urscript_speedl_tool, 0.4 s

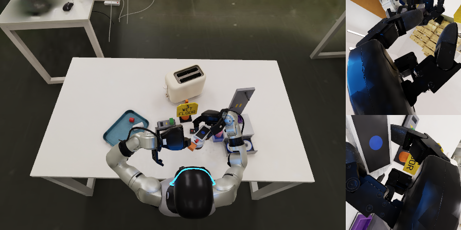R 140 874 403, -24 84 -48, -88 2 47, 46, tips 3 56 133, 1 112 129, -40 45 61. L 24 777 335, 18 83 53, -97 8 21, 35, tips -4 -64 131, -4 -106 134, -41 -42 56. Camera 1046, 0 87 50, 100 0 0

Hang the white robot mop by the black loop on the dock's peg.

speedl(in_tool([-0.001, 0.002, 0.002, 0.00, 0.00, 0.00]), a=5) # right
rq_move(255) # right
set_thumb([0.000, 0.000, 0.000]) # right
set_index([0.000, 0.000, 0.000]) # right
set_middle([0.000, 0.000, 0.000]) # right
speedl(in_tool([0.000, -0.090, 0.072, 0.21, 0.02, 0.58]), a=5) # left
rq_move(166) # left
set_thumb([0.000, 0.000, 0.000]) # left
set_index([0.000, 0.000, 0.000]) # left
set_middle([0.000, 0.000, 0.000]) # left
